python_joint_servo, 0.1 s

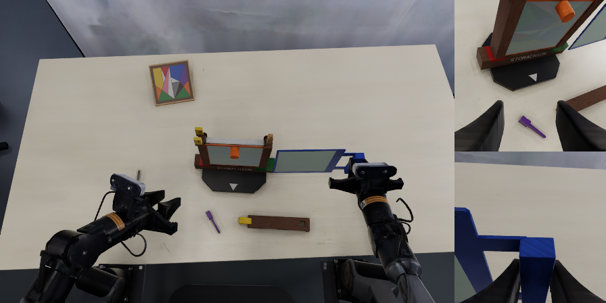R joints -9 58 -8 -19 -15 12, 265 -321 155, 87 -7 -48, -5 -100 5, 22. L joints -18 42 -28 -34 40 17, 172 140 221, 53 -56 -64, -47 -82 33, 39. Camera 7 6 907, 37 0 -93, -3 -100 -1
right.servo_j([-0.158, 1.006, -0.147, -0.329, -0.265, 0.214])
right.gripper.move(0.022)
left.servo_j([-0.309, 0.725, -0.494, -0.595, 0.696, 0.301])
left.gripper.move(0.039)

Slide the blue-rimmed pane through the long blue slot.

right.servo_j([-0.093, 1.144, -0.155, -0.031, -0.440, 0.022])
right.gripper.move(0.000)
left.gripper.move(0.040)
